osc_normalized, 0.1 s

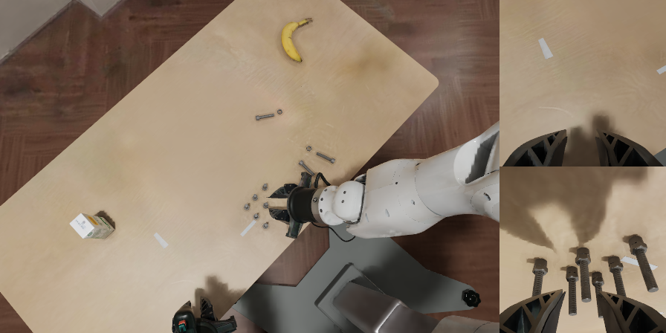R 458 35 61, 52 35 -78, -51 86 5, 26. L 408 303 132, 46 -22 -86, -44 -90 0, 21. Camera 409 138 892, 17 -15 -97, -69 -73 -1

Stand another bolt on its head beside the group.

[0.068, -0.079, 0.044, 0.153, 0.088, -0.198, 0.33, 0.000, 0.000, 0.000, 0.000, 0.000, 0.000, 0.46]
